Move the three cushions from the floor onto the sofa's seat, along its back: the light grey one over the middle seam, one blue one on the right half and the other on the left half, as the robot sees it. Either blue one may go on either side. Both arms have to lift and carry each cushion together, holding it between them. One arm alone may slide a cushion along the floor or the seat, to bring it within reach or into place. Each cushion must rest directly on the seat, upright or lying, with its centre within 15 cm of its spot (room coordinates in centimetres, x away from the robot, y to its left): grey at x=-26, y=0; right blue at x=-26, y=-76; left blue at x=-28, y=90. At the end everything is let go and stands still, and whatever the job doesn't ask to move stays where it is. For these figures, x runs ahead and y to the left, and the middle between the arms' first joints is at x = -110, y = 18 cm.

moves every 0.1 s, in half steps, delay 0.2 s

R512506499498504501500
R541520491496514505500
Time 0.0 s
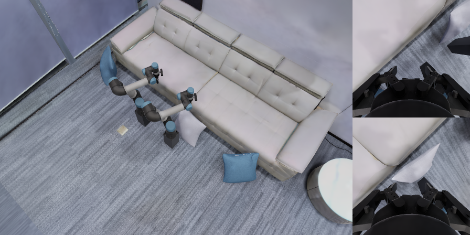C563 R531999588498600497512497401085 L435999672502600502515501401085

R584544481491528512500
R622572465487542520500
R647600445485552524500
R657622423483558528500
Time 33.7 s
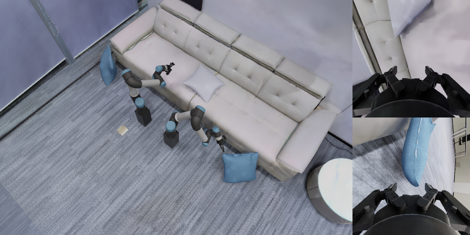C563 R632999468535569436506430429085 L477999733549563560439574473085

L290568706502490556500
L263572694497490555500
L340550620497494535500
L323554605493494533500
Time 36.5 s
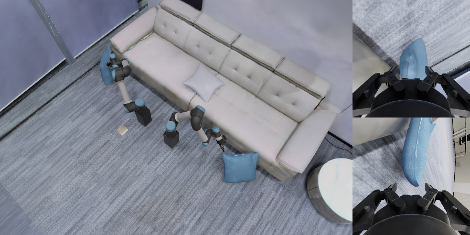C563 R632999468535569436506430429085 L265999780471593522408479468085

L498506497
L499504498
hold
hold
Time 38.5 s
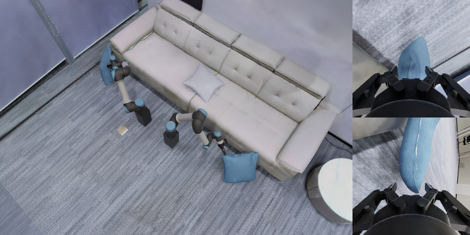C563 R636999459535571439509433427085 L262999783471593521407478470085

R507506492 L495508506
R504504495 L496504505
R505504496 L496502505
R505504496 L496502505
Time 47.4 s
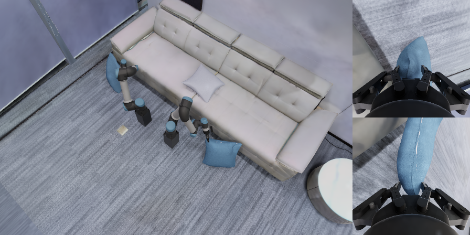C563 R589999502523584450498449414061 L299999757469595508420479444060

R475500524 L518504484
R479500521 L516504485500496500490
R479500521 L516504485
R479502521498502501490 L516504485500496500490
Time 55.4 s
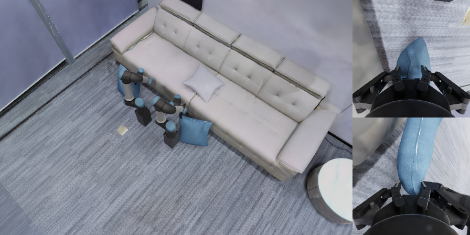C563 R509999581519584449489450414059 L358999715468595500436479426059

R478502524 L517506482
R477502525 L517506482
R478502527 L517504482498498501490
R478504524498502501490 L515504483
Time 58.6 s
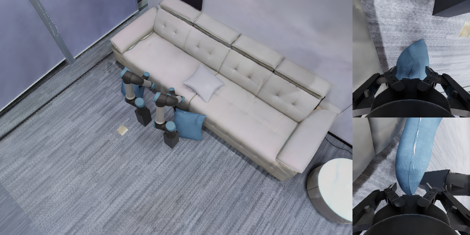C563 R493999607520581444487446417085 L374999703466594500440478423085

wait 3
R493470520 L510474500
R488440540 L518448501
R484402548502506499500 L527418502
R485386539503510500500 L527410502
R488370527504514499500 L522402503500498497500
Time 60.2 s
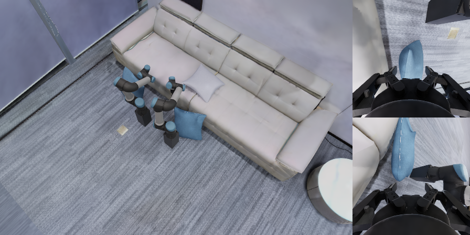C563 R489999617511582444475448418085 L380999703467594499441478422085

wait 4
R510500500
R540506500502504499500
R584514498502510499500
R631522490503516500500
R667528475501520502500
R692532452501522502500
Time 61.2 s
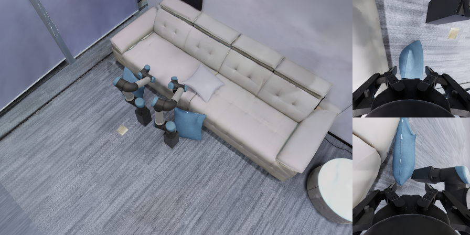C563 R502999617509583445470449419085 L380999703467594499441479422085

R707536425501524502500
R712536399501524502500
R705536373498526501500
R688532354498526501500
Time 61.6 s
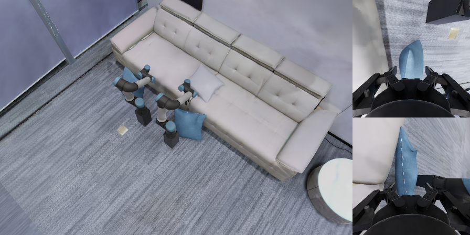C563 R538999605500584446459451424085 L380999703467594499441479422085

R662530343497526502500
R632526344497522502500
R602522359497518502500
R571518385498514501500
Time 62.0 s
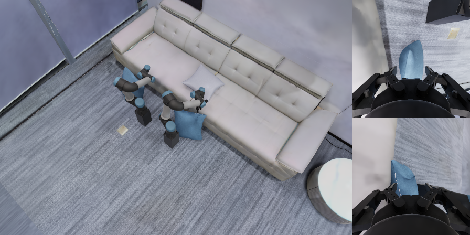C563 R569999578491583446447449432085 L380999703467594499441479422085

R541512428498508501500
R515508466
R502504493
R499504498
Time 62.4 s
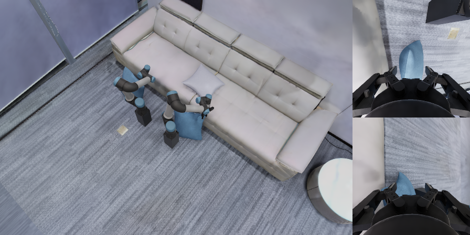C563 R579999563487583446443449436085 L380999703467594499441479422085

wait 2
L509506498500498497500
L535518493504494492500
L575538486507488482500
L612556472508482474500
L637566456507478467500
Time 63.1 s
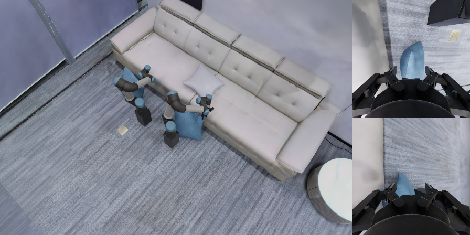C563 R579999563487583445443449436085 L386999702472596501443484420085

L653570436504474462500
L655566417498474461500
L650560403491474462500
L633550394488476464500
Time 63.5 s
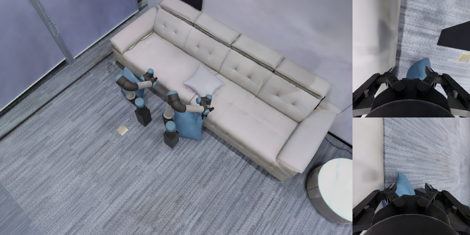C563 R579999563487583445443448436085 L413999693495600501454499411085

L611540392483478468500
L586528399482482473500
L561520418484488482500
L533512445490492490500
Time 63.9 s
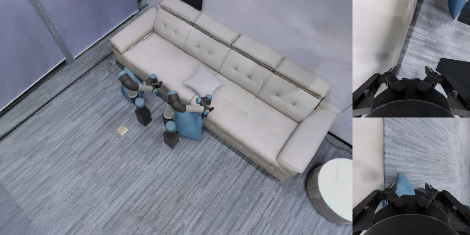C563 R579999563487583445443448436085 L436999674517598493467499406085

L511508474495496496500
L498506491
L496506498
L496506498
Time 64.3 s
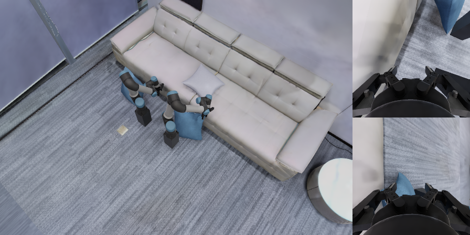C563 R579999563487583445443448436085 L440999668522597489470496405085

L496504498
L496504498
L496504498
L497502500
hold
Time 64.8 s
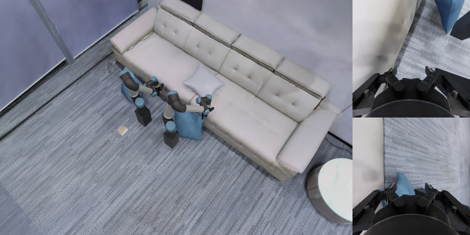C563 R579999563487583445443448436085 L440999667522597489470496405085

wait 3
L515500493498498497500
L553502474490494490500
L603502444478490481500
L644500412463486475500
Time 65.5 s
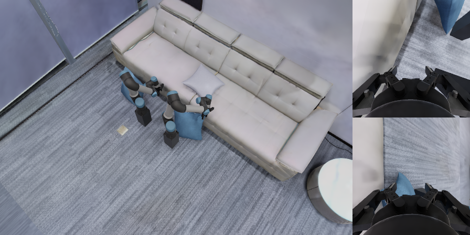C563 R579999563487583445443448436085 L443999666524596488471495404085

L663494381454484472500
L658490357445486477500
L635488344444492482500
L604488350446496488500
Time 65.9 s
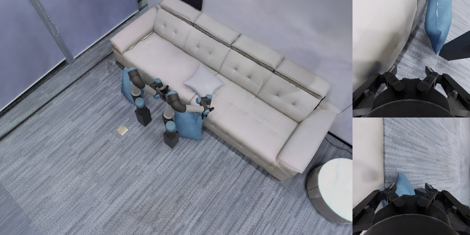C563 R579999563487583445443448436085 L469999647540585467478474406085

L571490375455500494500
L540492417470502497500
L518496461487502500500
L506498488
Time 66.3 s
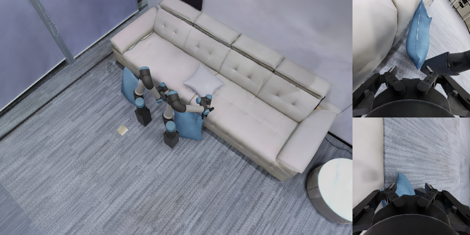C563 R579999563487583445443448436085 L484999624545570444477449417085

hold
hold
hold
L508508494
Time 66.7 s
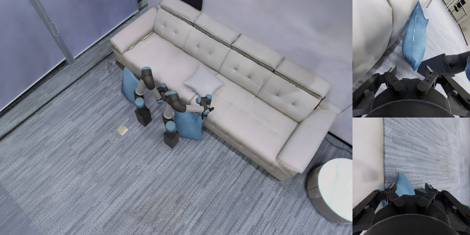C563 R579999563487583445443448436085 L485999622545569443477448418085

L513516487
L518522481
L517522479
L518522481498500501500
L517522482
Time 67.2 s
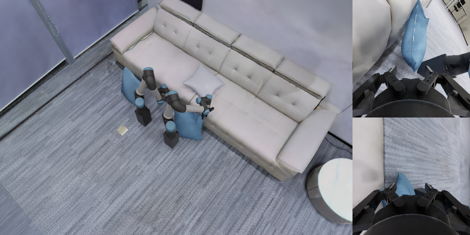C563 R579999563487583445443448436085 L487999619545569443477448418085

L517522482
L517524482
L513516487500498500500
L513516487
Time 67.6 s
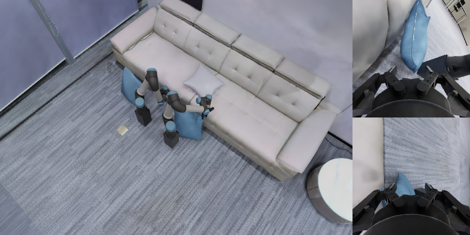C563 R579999563487583445443448436085 L490999616544569443477447418085

L512518486
L514524482
L511522484
L512518486
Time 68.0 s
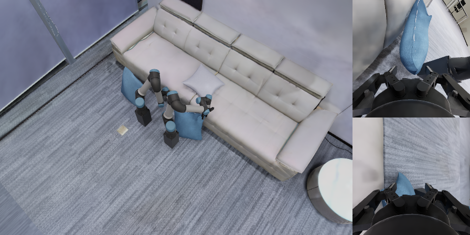C563 R579999563487583445443448436085 L492999614545569443477447418085

L509516488
L508512491
L505508494
L505506496
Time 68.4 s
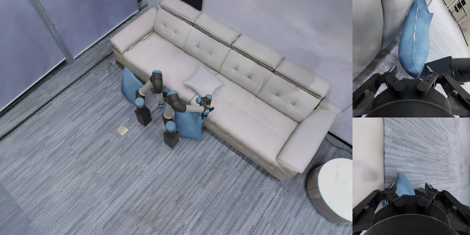C563 R579999563487583445443448436085 L494999611545569443477447418085

L502504499500500500493
L500502500500500500493
L500500500500500500484
L498500501500500500491
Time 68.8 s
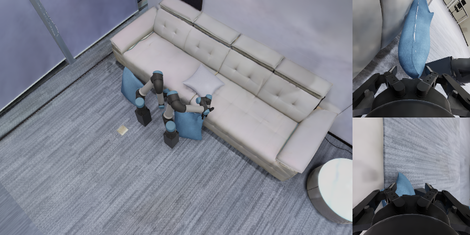C563 R579999563487583445443448436085 L495999611545569443477447418078

L500500503500500500482
L500498503500500500491
L497498502500500500480
L497498502500500500488
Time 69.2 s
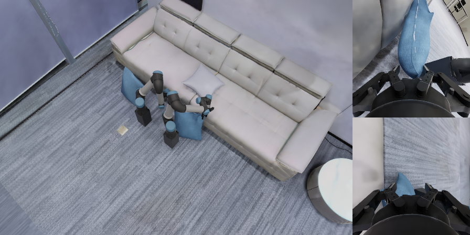C563 R579999563487583445443448436085 L495999611545569443477447418061

L497498502500500500460
L498500501498500501460
L498500501500500500460
hold
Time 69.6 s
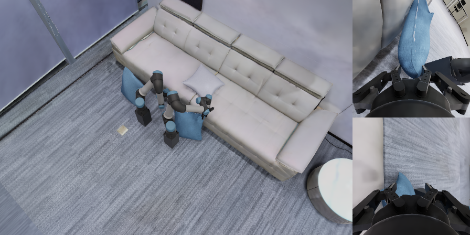C563 R579999563487583445443448436085 L494999611545569443477447418059

hold
hold
hold
hold
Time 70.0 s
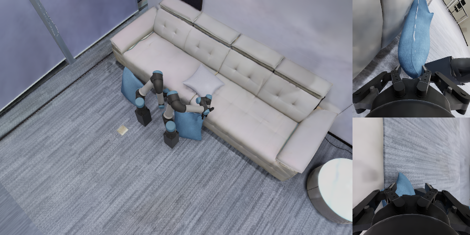C563 R579999563487583445443448436085 L494999611545569443477447418059

hold
L504484482510504497490
L509468466521508494490
L510454450527510492490
L507454450527510492490
L502454446528512491490
L500452444528512491490
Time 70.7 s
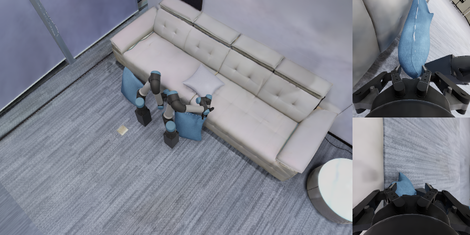C563 R579999563487583445443448436085 L496999604545574451471460413059

L499470463518508494490
L499488483506502498490
hold
hold
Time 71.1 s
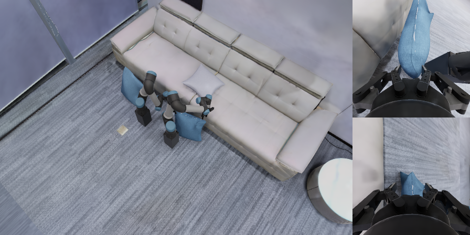C563 R579999563487583445443448436085 L496999598546578458465472411059

hold
hold
R498510494
R497520487
R495526481
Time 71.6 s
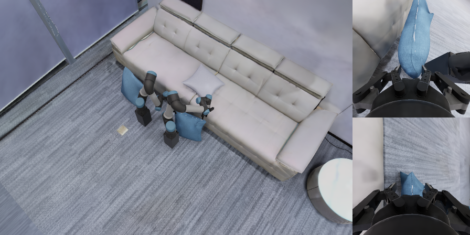C563 R579999563487583445443448436085 L496999598546578458465472411059

R499526478502502499500
R497526480
R499524478
R498522481
